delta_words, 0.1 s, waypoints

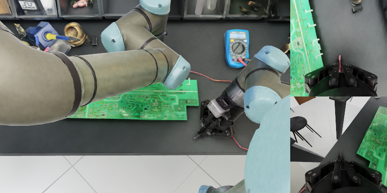R 179 833 301, -40 88 -26, -54 0 84, 7. L 5 834 533, -7 100 2, 27 0 96, 6. Camera 847, 0 89 45, 100 0 0

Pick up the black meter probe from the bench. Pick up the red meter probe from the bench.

R right 0 tipaway 0 open 13 L tipaway 0 close 6
